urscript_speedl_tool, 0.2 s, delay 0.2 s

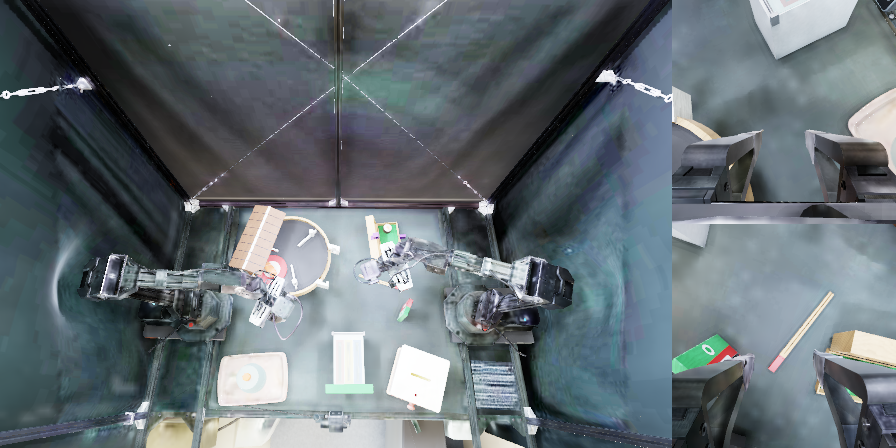R 156 1062 306, -19 98 -7, -33 0 95, 45. L -158 1083 199, 46 86 -20, -45 3 -89, 36. Camera 1245, 0 91 42, 100 0 0

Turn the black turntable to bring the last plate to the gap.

speedl(in_tool([0.000, 0.000, 0.000, 0.00, 0.00, 0.00]), a=5) # right
rq_move(71) # right
speedl(in_tool([-0.042, -0.118, -0.010, -0.08, -0.61, 0.20]), a=5) # left
rq_move(107) # left
